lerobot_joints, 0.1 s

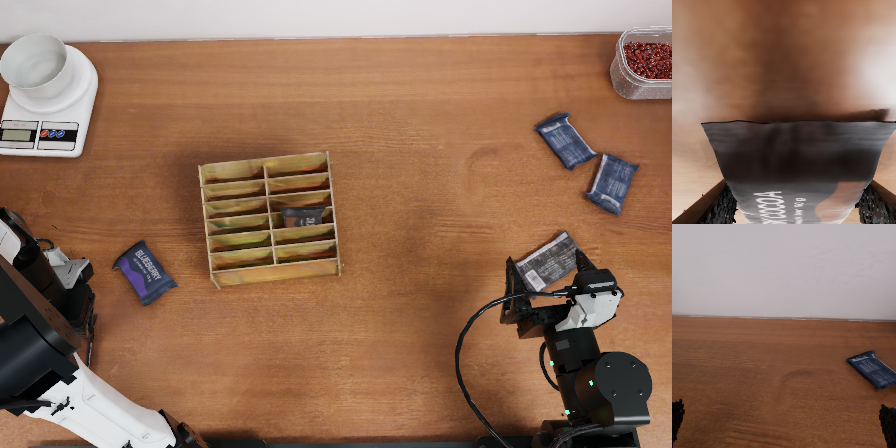R joints 1 1 2 -5 -6 3, 241 -227 188, 99 12 -7, 12 -99 -6, 87. L joints 40 116 71 -64 -13 35, 186 457 15, -38 -2 -92, 5 -100 0, 50. Camera 15 35 901, 37 1 -93, -1 -100 -2
{"right_j1.pos": 0.7, "right_j2.pos": 0.7, "right_j3.pos": 1.8, "right_j4.pos": -4.8, "right_j5.pos": -6.2, "right_j6.pos": 2.9, "right_grip.pos": 100, "left_j1.pos": 40.5, "left_j2.pos": 116.0, "left_j3.pos": 71.3, "left_j4.pos": -63.8, "left_j5.pos": -13.5, "left_j6.pos": 35.0, "left_grip.pos": 58}

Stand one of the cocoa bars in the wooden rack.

{"right_j1.pos": 0.7, "right_j2.pos": 0.7, "right_j3.pos": 1.8, "right_j4.pos": -4.8, "right_j5.pos": -6.2, "right_j6.pos": 2.9, "right_grip.pos": 100, "left_j1.pos": 39.4, "left_j2.pos": 105.6, "left_j3.pos": 71.1, "left_j4.pos": -66.1, "left_j5.pos": -13.8, "left_j6.pos": 33.7, "left_grip.pos": 46}
